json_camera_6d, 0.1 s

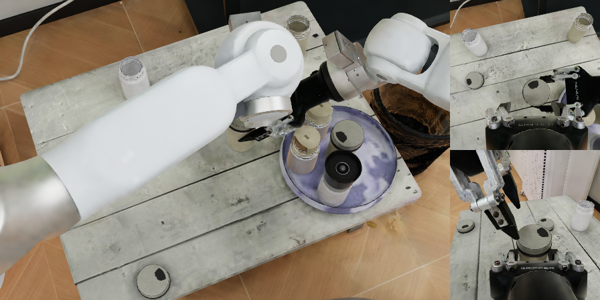R 27 -43 974, -81 37 46, -15 -88 45, 51. L 22 -51 902, -7 12 99, 99 -14 8, 73. Camera 1265, 0 -46 -89
{"right": {"position": [0.027, -0.043, 0.974], "rotation": [-0.571, -0.298, -0.765, -0.145, -0.881, 0.451], "gripper": 0.051}, "left": {"position": [0.022, -0.051, 0.902], "rotation": [-0.150, -0.982, 0.112, 0.986, -0.142, 0.082], "gripper": 0.073}}

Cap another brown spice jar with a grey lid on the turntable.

{"right": {"position": [0.035, -0.048, 0.968], "rotation": [-0.571, -0.299, -0.765, -0.143, -0.881, 0.451], "gripper": 0.010}, "left": {"position": [0.011, -0.025, 0.897], "rotation": [-0.182, -0.977, 0.110, 0.980, -0.172, 0.097], "gripper": 0.074}}
